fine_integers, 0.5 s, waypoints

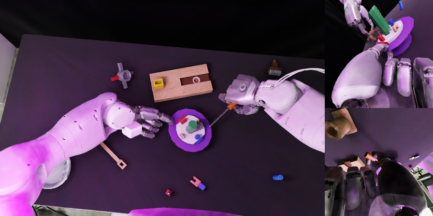R 504 -148 74, 1 -5 -100, -66 -75 4, 13, tips -43 -85 195, -41 -106 196, -24 -78 97, -4 -79 90, 16 -86 80. L 432 34 50, -15 -99 -3, -5 4 -100, 2, tips -37 94 188, -38 103 188, -24 82 99, -5 83 92, 16 87 82. Camera 238 50 953, 26 3 -97, 11 -99 0
50357,-14829,7438,28896,-10998,380,1316,-4256,-8450,19536,-4097,-10608,19616,-2446,-7805,9671,-355,-7926,9026,1565,-8596,8001,43221,3446,4985,-999,-21544,20818,151,-3734,9398,18778,-3816,10268,18788,-2435,8164,9901,-464,8276,9232,1573,8718,8177

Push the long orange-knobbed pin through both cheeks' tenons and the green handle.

51855,-12416,6548,28992,-11951,-559,0,-4261,-8439,19543,-4097,-10608,19616,-2446,-7805,9671,-355,-7926,9026,1565,-8596,8001,43221,3438,4985,-984,-21575,20793,0,-3748,9365,18798,-3821,10291,18801,-2438,8169,9895,-466,8280,9226,1573,8719,8177
